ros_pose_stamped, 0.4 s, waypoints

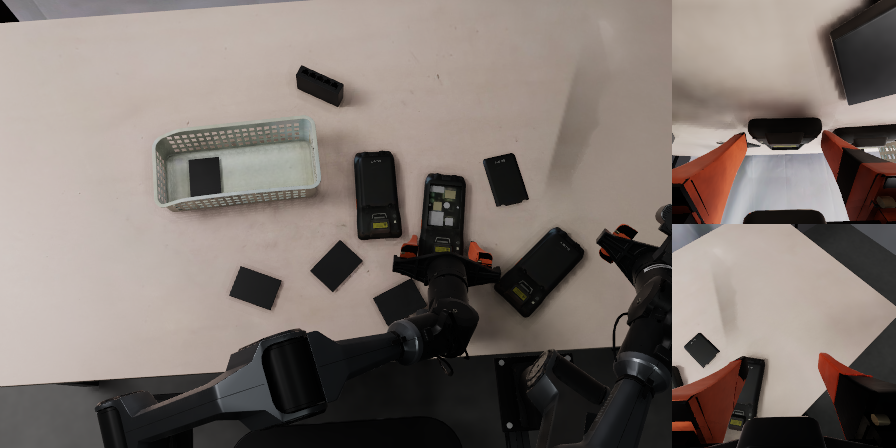R 166 -446 167, 42 -38 -82, -66 -75 0, 85. L 237 -183 24, 66 -15 -74, 22 98 0, 89. Camera 2 17 1105, 26 -3 -96, -10 -99 0
right_pose: {position: {x: 0.1659, y: -0.4461, z: 0.1666}, orientation: {x: 0.893, y: -0.338, z: 0.278, w: 0.107}}
right_gripper: {position: 0.0852}
left_pose: {position: {x: 0.2375, y: -0.1827, z: 0.0238}, orientation: {x: 0.101, y: 0.927, z: -0.042, w: 0.359}}
left_gripper: {position: 0.0886}

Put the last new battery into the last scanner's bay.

right_gripper: {position: 0.0854}
left_pose: {position: {x: 0.2437, y: -0.1722, z: 0.1317}, orientation: {x: 0.071, y: 0.933, z: -0.045, w: 0.349}}
left_gripper: {position: 0.0688}
